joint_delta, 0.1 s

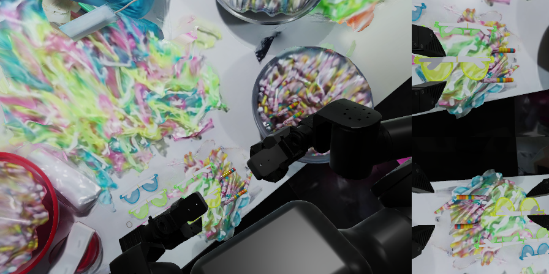R joints 11 -66 37 -154 10 64 54, 173 -161 156, -7 31 -95, 100 1 -7, 49. L joints -5 45 -64 -145 -46 76 -69, 167 59 130, 0 -32 -95, -100 -1 0, 39. Camera 178 8 1090, 15 -9 -98, -53 -85 0

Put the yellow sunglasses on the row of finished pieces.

R562461407517449452486516 L484449479566505484522487
